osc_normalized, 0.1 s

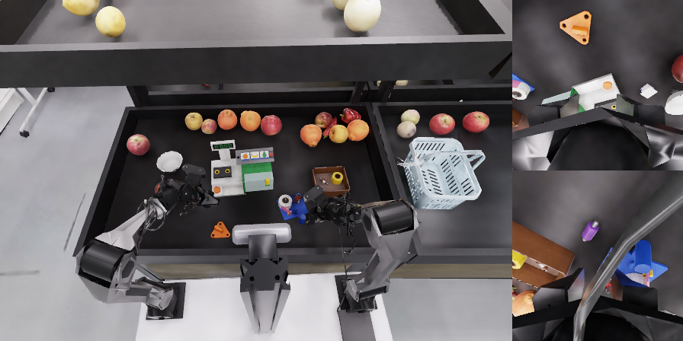R 303 -227 88, 51 12 -85, -53 83 -20, 32. L 304 180 205, 37 -15 -91, 34 94 -2, 50. Camera -160 -4 1084, 54 0 -84, -3 -100 -2

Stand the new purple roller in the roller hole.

[-0.011, -0.027, 0.005, 0.057, -0.023, -0.097, 0.25, 0.000, 0.000, 0.000, 0.000, 0.000, 0.000, -0.15]
